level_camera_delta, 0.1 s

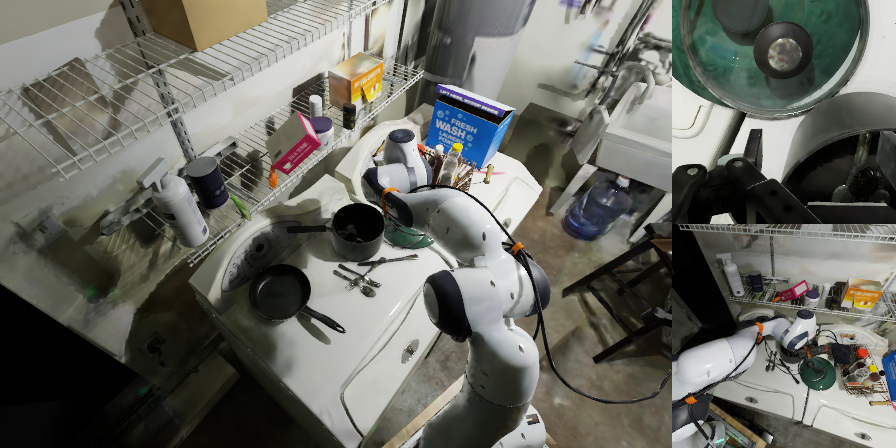R 189 893 785, 5 99 13, -29 14 -95, 71. Camera 1056, 0 78 62, 100 0 0

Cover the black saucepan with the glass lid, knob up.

R520501503502490498499
